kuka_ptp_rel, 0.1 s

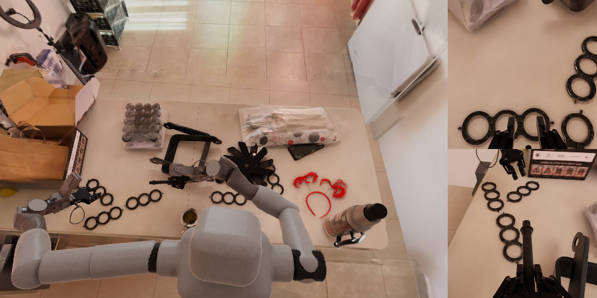R joints 41 4 -61 -90 11 39 43, 320 256 155, -6 84 -54, 99 10 5, 15. L joints -38 103 87 -67 -69 -23 -59, 272 606 94, 50 -43 -75, -64 -76 0, 30. Camera -19 -2 1242, 42 2 -91, 5 -100 0

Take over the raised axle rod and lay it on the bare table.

R: GRIP(0.0)
L: PTP_REL {A1 -0.38, A2 1.88, A3 -2.77, A4 -3.86, A5 2.73, A6 0.40, A7 -1.56}
L: GRIP(42.4)
